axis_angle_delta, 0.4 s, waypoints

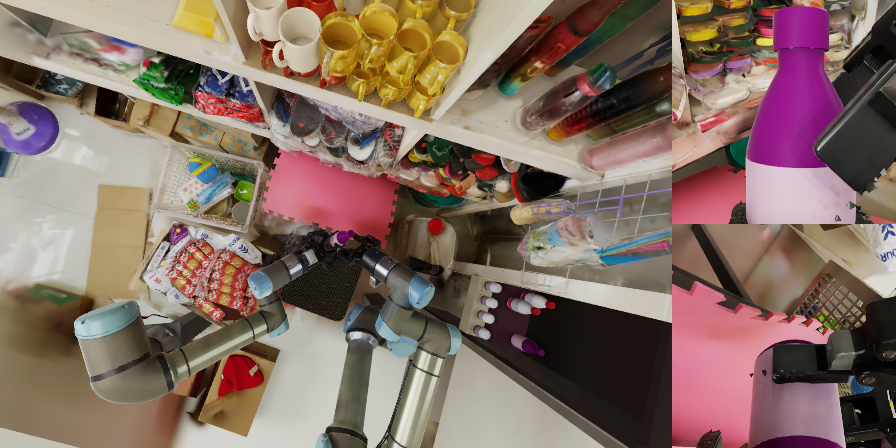R 368 -294 688, 49 56 -67, -37 83 42, 74. L 371 -275 646, 38 -83 -42, -91 -41 -1, 46. Camera 372 -226 1601, 6 -5 -100, -8 -100 4

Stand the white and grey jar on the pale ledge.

right position: 0.0 0.0 0.0; rotation: 0.23 -0.97 0.02 0.1; gripper: 7.4
left position: -0.7 -0.6 1.1; rotation: -0.99 -0.12 -0.08 0.3; gripper: 0.6
